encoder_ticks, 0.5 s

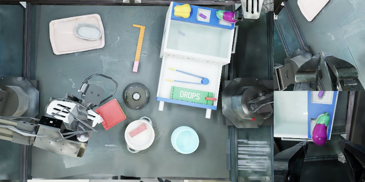R joints -69 -5 11 1 82 -64, 312 -346 208, 1 0 -100, 100 -6 1, 56. L joints -16 4 12 28 104 -76, 20 195 205, 56 33 -76, -33 -75 -57, 0. Camera 1 -1 861, 6 -3 -100, 0 -100 3
1263,1996,2173,2057,2983,1320,56,1866,2090,2185,2362,3233,1182,0

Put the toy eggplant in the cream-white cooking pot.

1269,2007,2236,2054,2919,1385,57,1866,2090,2185,2362,3233,1182,0
